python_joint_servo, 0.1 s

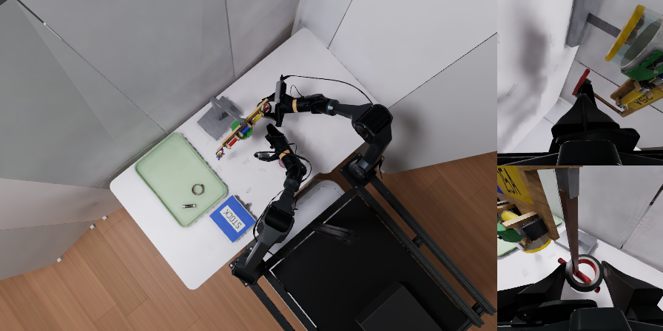R joints 1 107 -52 -67 -36 41, 439 -163 138, 63 60 -49, 68 -73 -2, 60. L joints -67 133 -83 -73 -55 -76, 363 -127 138, 93 -24 -27, 35 43 83, 0. Camera 179 144 1284, 10 -9 -99, -65 -76 0
right.servo_j([0.025, 1.861, -0.899, -1.178, -0.636, 0.714])
right.gripper.move(0.060)
left.servo_j([-1.167, 2.317, -1.449, -1.278, -0.954, -1.321])
left.gripper.move(0.000)

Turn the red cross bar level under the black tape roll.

right.servo_j([0.027, 1.873, -0.889, -1.155, -0.664, 0.689])
right.gripper.move(0.020)
